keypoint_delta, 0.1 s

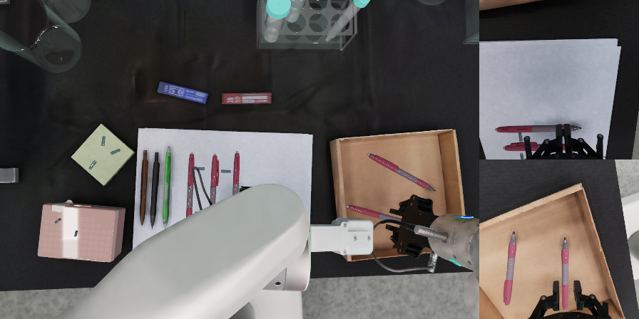R 266 549 -80, 0 100 0, -27 0 -96, 19. L 19 551 -69, 0 100 1, -4 1 -100, 3. Camera 594, 2 100 4, 100 -2 0

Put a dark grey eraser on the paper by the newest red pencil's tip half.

R502502501502500503499500495 L502501499500500505500500496
